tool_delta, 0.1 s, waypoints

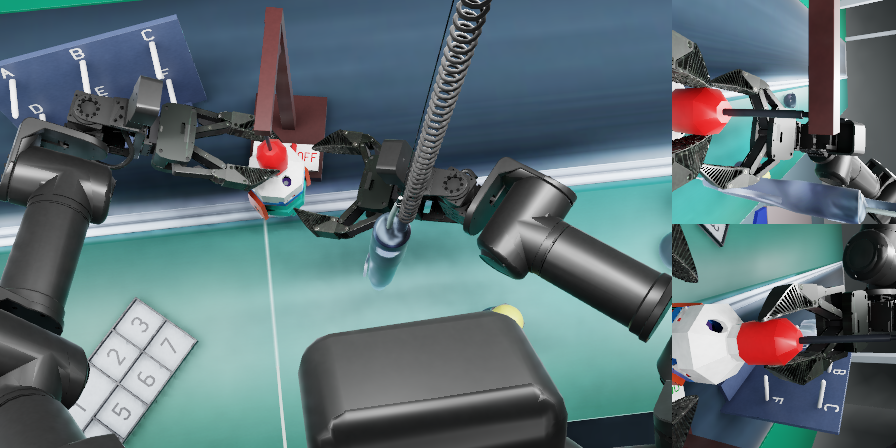R -62 1042 382, -91 35 25, 26 0 96, 95. L -84 987 392, 94 34 -6, -6 1 -100, 40. Camera 1217, 0 96 29, 100 0 0

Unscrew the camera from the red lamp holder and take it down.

R500499499500500500500 L498502500522500491487
